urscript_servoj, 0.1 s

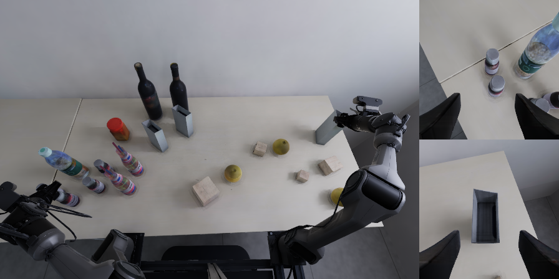R joints -37 112 -96 20 45 -34, 443 -571 209, 60 -14 -79, -23 -97 1, 67. L joints 60 52 -41 0 45 2, 124 515 237, 34 55 -76, 85 -52 0, 64. Camera -3 9 861, 48 -3 -88, -1 -100 2
servoj([-0.6490, 1.9541, -1.6724, 0.3469, 0.7923, -0.5890]) # right
rq_move(84) # right
servoj([1.0452, 0.9026, -0.7229, -0.0062, 0.7837, 0.0306]) # left
rq_move(90) # left

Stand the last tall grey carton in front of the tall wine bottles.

servoj([-0.6295, 2.0490, -1.6733, 0.3767, 0.7035, -0.6279]) # right
rq_move(82) # right
rq_move(88) # left
